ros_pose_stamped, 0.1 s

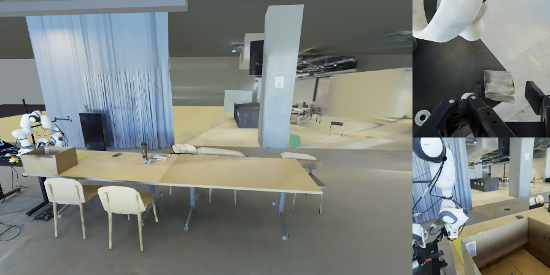R 185 294 83, -64 39 -66, 51 86 0, 56. Camera 2949 -2300 1130, -14 95 -27, 99 14 0
pose: {position: {x: 0.1854, y: 0.2939, z: 0.0825}, orientation: {x: -0.242, y: -0.879, z: -0.110, w: 0.397}}
gripper: {position: 0.0559}

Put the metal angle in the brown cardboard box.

pose: {position: {x: 0.1768, y: 0.2947, z: 0.0768}, orientation: {x: -0.241, y: -0.881, z: -0.108, w: 0.394}}
gripper: {position: 0.0562}
